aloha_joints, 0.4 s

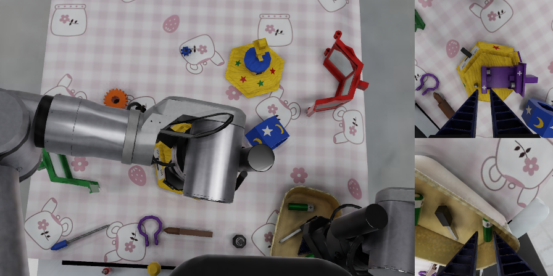R joints -60 -80 93 -138 -64 48 45, 132 -177 22, -13 21 -97, -86 -52 0, 26. L joints -89 36 -80 -110 75 91 -62, 308 56 101, 16 21 -97, 81 -58 1, 21. Camera 162 15 968, 21 1 -98, 3 -100 0
[-1.550, 0.624, -1.405, -1.925, 1.302, 1.593, -1.075, 0.20, -1.051, -1.394, 1.623, -2.404, -1.117, 0.833, 0.788, 0.25]

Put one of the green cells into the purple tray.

[-1.550, 0.624, -1.405, -1.925, 1.302, 1.593, -1.076, 0.20, -1.043, -1.385, 1.625, -2.398, -1.107, 0.831, 0.793, 0.00]
